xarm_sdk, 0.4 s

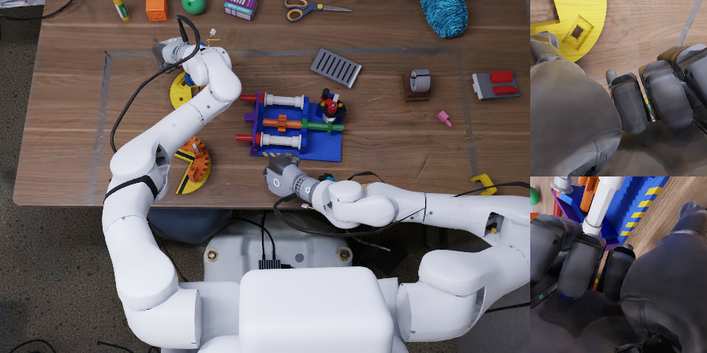R 375 -20 64, 64 -28 -71, -41 -91 -1, 72, tips -66 -128 232, -65 -213 231, -25 -142 130, -7 -151 124, 12 -154 121. L 661 265 70, -19 16 -97, 64 77 0, 69, tips -61 127 229, -63 208 228, -20 146 129, -1 148 123, 18 153 118. Camera -14 54 1279, 29 -1 -96, -2 -100 0
right.set_servo_cartesian([375.1, -19.7, 64.1, -179.5, -44.8, -24.5])
right.set_gripper_position(638)
right.move_thumb(-66.3, -127.9, 231.6)
right.move_index(-65.3, -212.6, 231.3)
right.move_middle(-25.3, -141.9, 130.5)
right.move_ring(-7.0, -150.5, 123.6)
right.move_little(12.2, -154.5, 120.9)
left.set_servo_cartesian([660.8, 265.0, 69.5, 179.7, -14.5, 140.3])
left.set_gripper_position(615)
left.move_thumb(-61.2, 126.6, 228.7)
left.move_index(-62.6, 207.9, 228.0)
left.move_middle(-20.4, 145.6, 129.1)
left.move_ring(-1.0, 148.5, 123.3)
left.move_little(18.1, 153.2, 118.4)

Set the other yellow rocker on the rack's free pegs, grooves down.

right.set_servo_cartesian([375.0, -19.6, 64.1, -179.5, -44.8, -24.5])
right.set_gripper_position(659)
right.move_thumb(-66.1, -128.4, 231.7)
right.move_index(-65.2, -212.3, 231.3)
left.set_servo_cartesian([659.0, 266.1, 56.8, 180.1, -14.4, 140.5])
left.set_gripper_position(641)
left.move_thumb(-60.9, 127.5, 228.8)
left.move_index(-62.6, 207.7, 228.0)
